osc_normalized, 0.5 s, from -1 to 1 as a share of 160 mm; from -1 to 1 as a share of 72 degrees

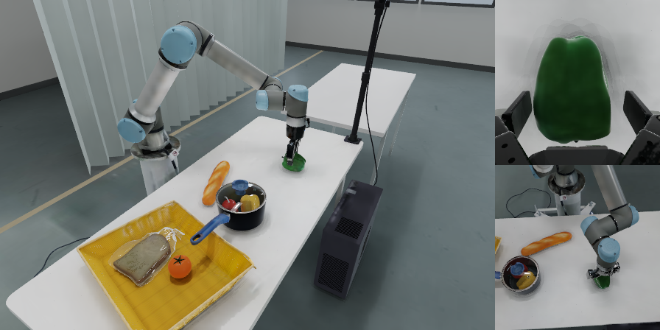R 502 474 42, 0 -1 -100, 66 -75 0, 89. Camera 1431 -243 763, -74 40 -54, 47 88 0

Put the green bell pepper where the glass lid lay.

[0.000, 0.001, 0.542, 0.000, 0.000, 0.000, -1.00]
